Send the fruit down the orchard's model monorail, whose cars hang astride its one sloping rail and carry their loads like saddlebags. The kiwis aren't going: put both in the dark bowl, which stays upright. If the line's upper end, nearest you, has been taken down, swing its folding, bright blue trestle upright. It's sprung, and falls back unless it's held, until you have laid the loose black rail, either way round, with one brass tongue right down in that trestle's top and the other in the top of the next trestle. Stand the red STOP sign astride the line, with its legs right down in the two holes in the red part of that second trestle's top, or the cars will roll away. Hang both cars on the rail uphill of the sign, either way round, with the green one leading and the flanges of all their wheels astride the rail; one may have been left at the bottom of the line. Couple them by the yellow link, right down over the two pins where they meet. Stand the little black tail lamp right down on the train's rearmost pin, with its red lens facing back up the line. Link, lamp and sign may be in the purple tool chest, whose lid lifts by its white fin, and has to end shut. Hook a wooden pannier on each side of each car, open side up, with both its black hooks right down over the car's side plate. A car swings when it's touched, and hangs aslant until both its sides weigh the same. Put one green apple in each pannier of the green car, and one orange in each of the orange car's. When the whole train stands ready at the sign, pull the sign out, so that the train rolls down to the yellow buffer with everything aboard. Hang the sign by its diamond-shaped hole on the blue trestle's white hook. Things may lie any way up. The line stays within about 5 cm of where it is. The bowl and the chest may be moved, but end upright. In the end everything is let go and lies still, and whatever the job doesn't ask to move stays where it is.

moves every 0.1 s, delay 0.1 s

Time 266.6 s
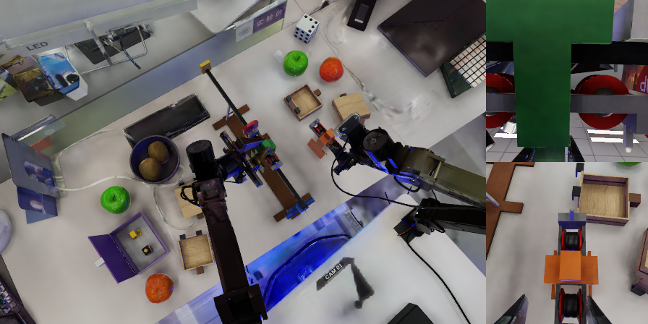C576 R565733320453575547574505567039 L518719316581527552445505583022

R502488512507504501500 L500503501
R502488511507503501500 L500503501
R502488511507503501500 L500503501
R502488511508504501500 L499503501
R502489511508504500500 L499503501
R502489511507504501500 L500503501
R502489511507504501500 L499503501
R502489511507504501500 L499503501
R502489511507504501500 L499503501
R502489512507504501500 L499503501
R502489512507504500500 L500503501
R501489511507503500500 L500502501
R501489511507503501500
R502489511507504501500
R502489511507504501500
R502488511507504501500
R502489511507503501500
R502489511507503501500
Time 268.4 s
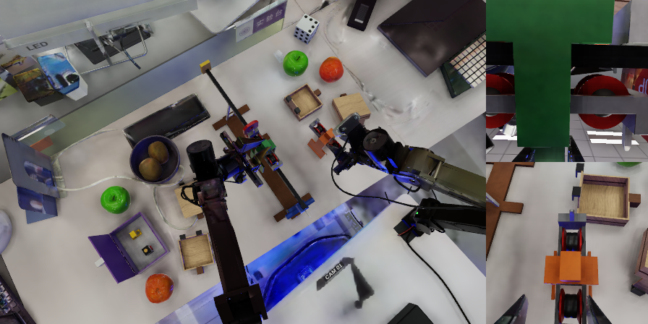C576 R565733320453575547574505567039 L518720316580528552444505583022

R502489511508504501500
R502489511508504500500
R501488512507504501500 L500502500
R502488512507504501500 L500503500
R502488511507504501500 L500506500
R501488511507503501500 L500508500
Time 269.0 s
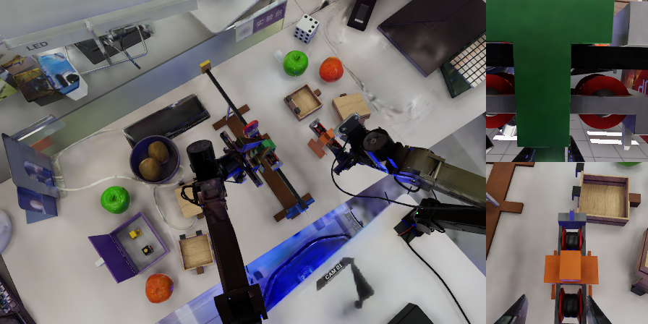C576 R565733320453575547574505567039 L518720316580529552444505583022

R501488511507503501500 L500509500
R501488511507504501500 L500506500
R502488512508504501500 L500503500
R502488512508504500500 L500502500
R501488511507503501500 L500502500
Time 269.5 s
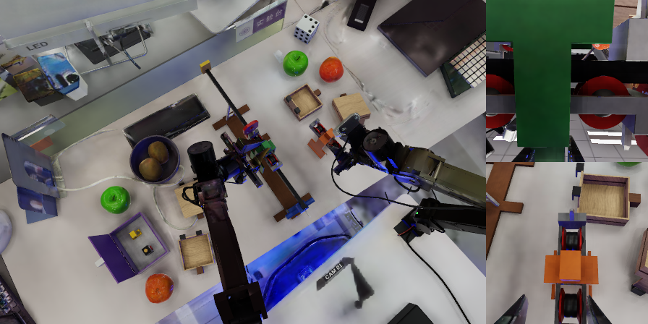C576 R565733320453575547574505567039 L518722316580528552444504583022

R502489512507504501500 L500502500
R502488511507504501500 L500502500
R501488511507504501500 L500502500
R501489511507504501500 L500502500
R502489511507503500500 L500502500
R502488512507504501500 L500502500
R502488511507504501500 L500502500
R501489511507504501500 L500502500
R501489511507503500500
R502488511507503501500 L500502499
R502488511507504501500
R502488511507504501500 L500500500
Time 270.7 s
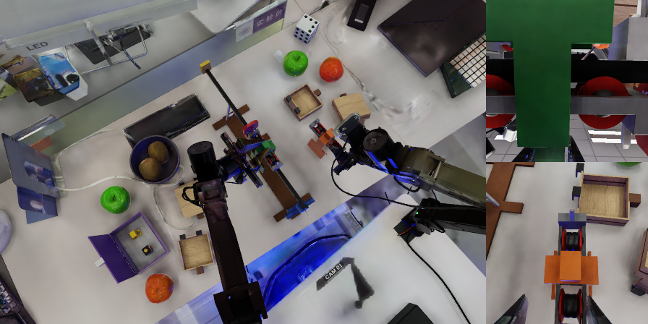C576 R565733320453575547574505567039 L518722316581528552445504583022

R502489511507504500500 L500500500500500500490
R502489511507503500500
R502489511507504500500
R502489511507504501500
R502489511507504501500
R502489512507504501500
R502489511507504501500
R502489511507503501500
R502489511507503501500
R501489511507504501500
R502489511508504500500
R502489512508504500500
R502489512507504501500
R502489512507504501500
R501489511507504501500
R501489511507503501500
R502489511507503501500
R501489511507504501500
R502489512508504500500
R502489512507504500500
R502489512507504501500
R501489511507504501500
R501488511507503501500
R502488511507503501500
R502489511507504501500
R502489511508504501500
R502489511508504501500
R501488512507504501500
R501488512507504501500
R501488512507504501500
